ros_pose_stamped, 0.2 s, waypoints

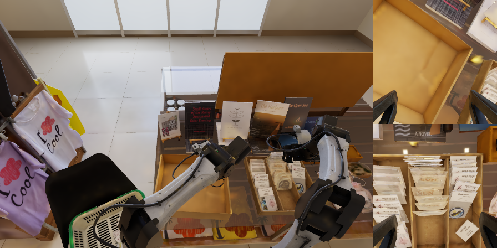R 373 -425 182, 30 -3 -95, -2 -100 3, 88. L 312 -65 221, 47 0 -88, 44 -87 24, 81. Camera -51 53 876, 67 -4 -74, -4 -100 2
right_pose: {position: {x: 0.3726, y: -0.4251, z: 0.1817}, orientation: {x: 0.989, y: -0.006, z: 0.150, w: 0.014}}
right_gripper: {position: 0.0877}
left_pose: {position: {x: 0.3116, y: -0.0654, z: 0.2210}, orientation: {x: 0.937, y: 0.251, z: 0.235, w: 0.064}}
left_gripper: {position: 0.0813}

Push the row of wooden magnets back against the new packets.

right_pose: {position: {x: 0.3695, y: -0.4186, z: 0.1795}, orientation: {x: 0.990, y: -0.010, z: 0.141, w: -0.001}}
right_gripper: {position: 0.0876}
left_pose: {position: {x: 0.3116, y: -0.0654, z: 0.2208}, orientation: {x: 0.937, y: 0.251, z: 0.235, w: 0.063}}
left_gripper: {position: 0.0820}
